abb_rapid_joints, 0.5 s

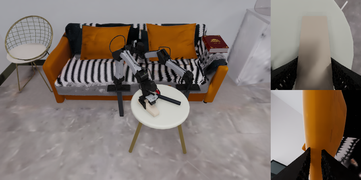R joints 46 168 141 33 -21 59, 477 278 531, 38 92 11, 55 -13 -83, 23. L joints -137 97 67 -39 3 8, -289 57 469, -31 -21 -93, -55 83 0, 72. Camera -1172 142 1459, 73 1 -68, 0 -100 -1
T_ROB_R: MoveAbsJ [46.1,167.6,141.0,33.4,-21.3,58.6], vmax, fine, tool0;
T_ROB_R: g_MoveTo 23.3;
T_ROB_L: MoveAbsJ [-137.5,97.0,67.4,-38.7,3.0,7.8], vmax, fine, tool0;
T_ROB_L: g_MoveTo 72.1;

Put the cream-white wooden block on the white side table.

T_ROB_R: MoveAbsJ [45.8,170.5,142.4,32.0,-15.8,56.8], vmax, fine, tool0;
T_ROB_R: g_MoveTo 0.0;
T_ROB_L: MoveAbsJ [-137.7,97.9,64.7,-33.4,4.1,9.1], vmax, fine, tool0;
T_ROB_L: g_MoveTo 93.9;
